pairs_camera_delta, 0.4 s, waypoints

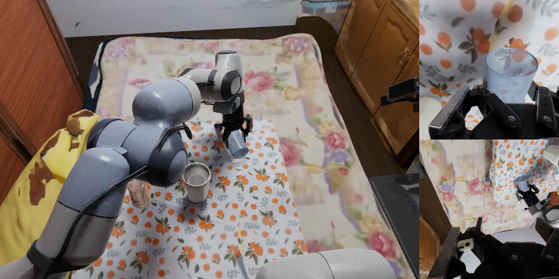R 424 -77 700, -29 19 94, -96 -12 -27, 88. L 96 15 1153, 12 84 54, 94 -27 21, 65. Camera 958, 0 -62 -78

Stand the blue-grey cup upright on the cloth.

R: position x=+0 y=+0 z=+0 rotation rx=-0.1 ry=+0.4 rz=-0.7 | L: position x=-3 y=-21 z=-33 rotation rx=-0.2 ry=-0.6 rz=-0.1 grip=-40
